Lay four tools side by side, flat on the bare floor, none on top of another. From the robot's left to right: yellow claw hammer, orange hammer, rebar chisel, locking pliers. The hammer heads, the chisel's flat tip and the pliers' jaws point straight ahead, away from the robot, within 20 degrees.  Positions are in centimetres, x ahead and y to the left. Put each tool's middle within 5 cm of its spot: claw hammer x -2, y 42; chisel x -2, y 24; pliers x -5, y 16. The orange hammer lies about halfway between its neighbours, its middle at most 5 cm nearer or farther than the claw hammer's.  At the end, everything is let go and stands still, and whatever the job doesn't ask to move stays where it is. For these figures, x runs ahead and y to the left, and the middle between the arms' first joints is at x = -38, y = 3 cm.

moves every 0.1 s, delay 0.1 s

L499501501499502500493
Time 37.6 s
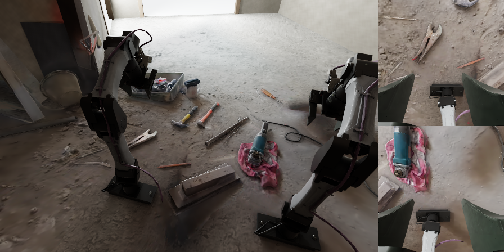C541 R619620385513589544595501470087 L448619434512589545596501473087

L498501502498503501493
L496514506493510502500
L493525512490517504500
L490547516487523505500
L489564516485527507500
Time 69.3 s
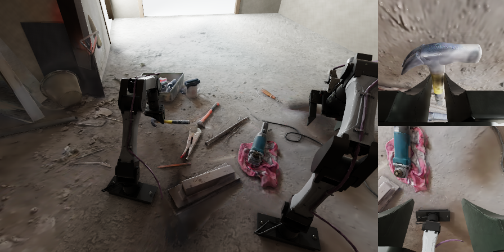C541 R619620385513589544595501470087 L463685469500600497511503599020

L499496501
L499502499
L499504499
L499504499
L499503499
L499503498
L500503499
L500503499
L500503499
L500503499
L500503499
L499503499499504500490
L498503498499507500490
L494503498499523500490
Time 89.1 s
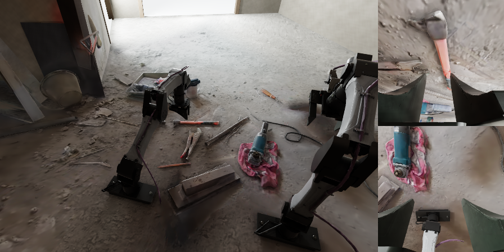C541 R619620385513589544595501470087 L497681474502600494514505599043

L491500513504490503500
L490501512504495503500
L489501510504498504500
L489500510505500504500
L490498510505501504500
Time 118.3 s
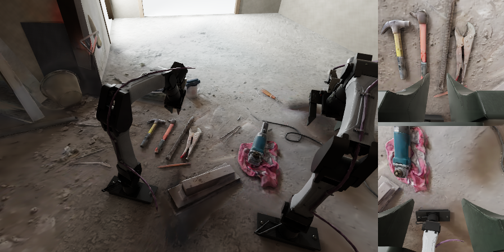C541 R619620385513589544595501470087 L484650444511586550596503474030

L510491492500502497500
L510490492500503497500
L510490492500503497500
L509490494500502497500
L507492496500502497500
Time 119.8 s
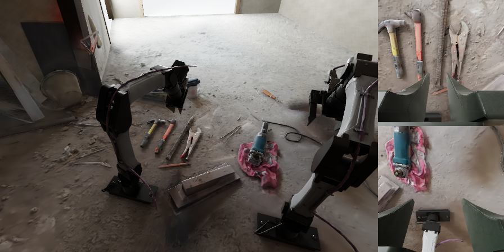C541 R619620385513589544595501470087 L487647442514586549596500472030

hold
hold
hold
hold
hold
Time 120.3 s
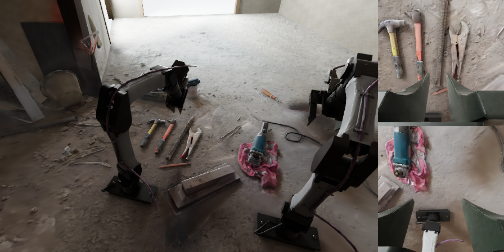C541 R619620385513589544595501470087 L487647442514586549596500472030

hold
hold
hold
hold
hold
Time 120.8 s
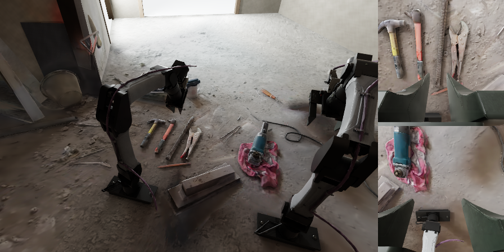C541 R619620385513589544595501470087 L487647442514586549596500472030

done
